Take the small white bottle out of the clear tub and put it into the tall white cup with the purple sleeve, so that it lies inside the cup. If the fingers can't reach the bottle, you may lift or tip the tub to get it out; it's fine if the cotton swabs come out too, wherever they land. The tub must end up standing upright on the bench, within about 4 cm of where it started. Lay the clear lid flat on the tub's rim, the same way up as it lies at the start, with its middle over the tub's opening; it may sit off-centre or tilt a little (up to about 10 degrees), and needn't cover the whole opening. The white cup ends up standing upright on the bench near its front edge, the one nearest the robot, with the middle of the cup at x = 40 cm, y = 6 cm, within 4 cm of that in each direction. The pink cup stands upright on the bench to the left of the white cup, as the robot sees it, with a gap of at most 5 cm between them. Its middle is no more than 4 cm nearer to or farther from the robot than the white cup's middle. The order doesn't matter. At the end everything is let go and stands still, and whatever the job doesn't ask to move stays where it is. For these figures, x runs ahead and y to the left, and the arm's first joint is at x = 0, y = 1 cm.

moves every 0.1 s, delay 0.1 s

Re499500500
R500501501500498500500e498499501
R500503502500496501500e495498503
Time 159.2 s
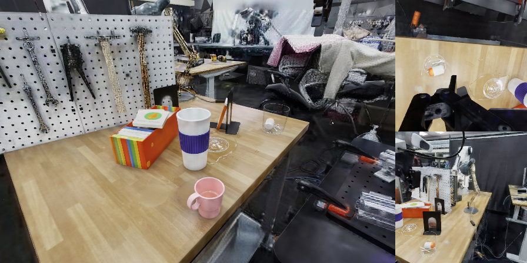C527 R580502395487596477443474422087e638406306

R500505503499494502500e491497505
R500507504499491503500e487496507
R500509506498489504500e483495509
R499511508498487506500e479494512
R498513511498486507500e475493515
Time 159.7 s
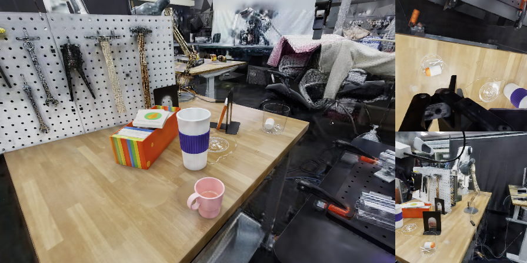C527 R580505395488596474452471417087e635405308

R498515512498484508500e473493518
R498517514498483509500e471493521
R497519515498482510500e470494524
R497520515498481511500e470495527
R498522516498480512500e471496530
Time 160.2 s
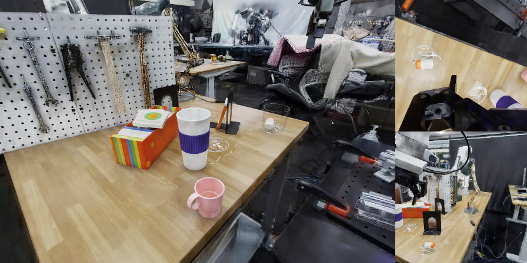C527 R580511397484593468474465410087e627403313

R498524516499479513500e472497533
R498526517499479515500e473499535
R498528517499479516500e474500537
R498529517500479518500e476502540
R497530517501479519500e479504541
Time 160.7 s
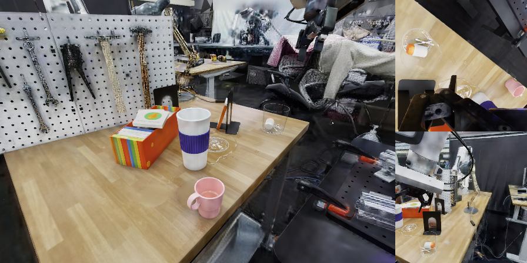C527 R581520401478589461504461408087e619403324

R497531517501480519500e482506542
R497531516502480520500e485507543
R497531516503481521500e488509543
R497531516504482521500e490510542
R497531515504484521500e493511541
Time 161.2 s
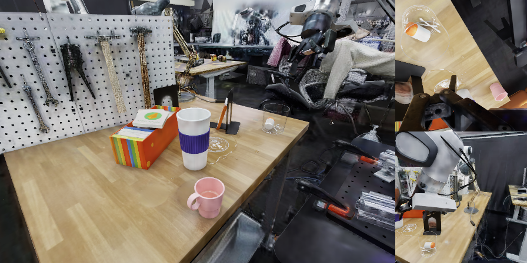C527 R581531404468584456535467412087e614405337

R497530514505485521500e496512540
R496529514506486521500e499513539
R496528513506488520500e501514536
R496525513507489520500e502514534
R496523512507490519500e503513531
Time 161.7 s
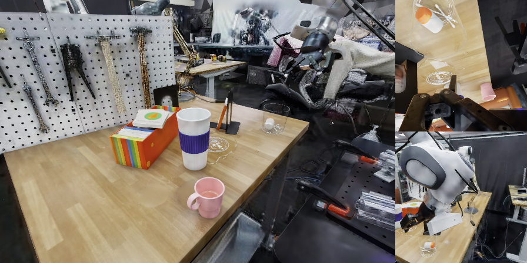C527 R581542406457577454556482419087e613408349

R496521511507491517500e504513528
R496519511507493515500e505512525
R495516510506494514500e505511521
R495513509506496512500e505509518
R496510508505497510500e505508514
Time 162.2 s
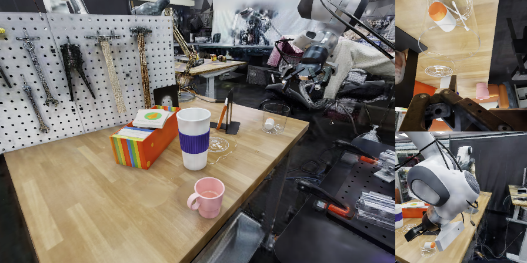C527 R580549408449572454565498424087e614412356

R496506507504498507500e504505510
R497503507503499505500e503504506
R496501506502500504500
R496500506502501503500
R496500505502501503500
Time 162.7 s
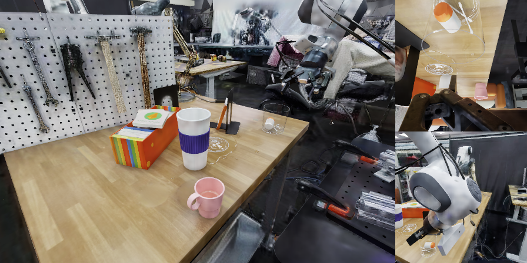C527 R580550409447571454567501426087e615413359

R497500505502501503500
R498500504
R499501503
hold
hold
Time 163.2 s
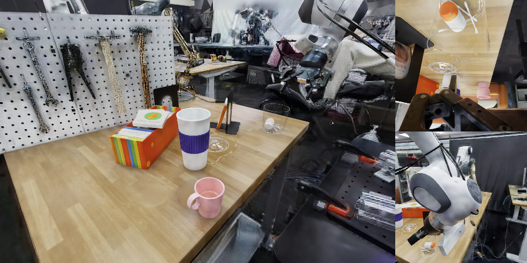C527 R580550410445571455566505425087e615414359

hold
hold
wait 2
R497511500500500500460
R494522500500500500460
R492534498499500500460
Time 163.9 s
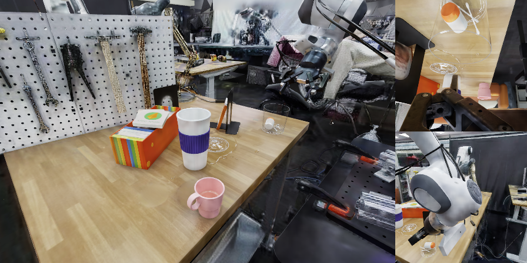C527 R579552410445571456566505425074e615415361

R491543494499499500462
R492539493499499500472
R494532493499499500482e506515521
R497519496500499500492e509509513
R499508498
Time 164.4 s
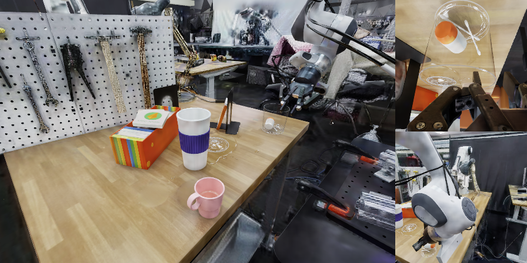C527 R576565408445570455566504425035e615419368

R503501499
R505499499
R504499498500498499464
R503499498500498499464
R503499497500498498467
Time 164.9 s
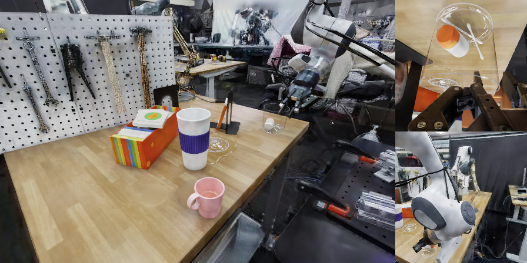C527 R576565408444570456566505425022e617420369

R503499498500499498477
R503499498500499499488
R503499498499500499490
R503499498499500499490
R502499498499500499490
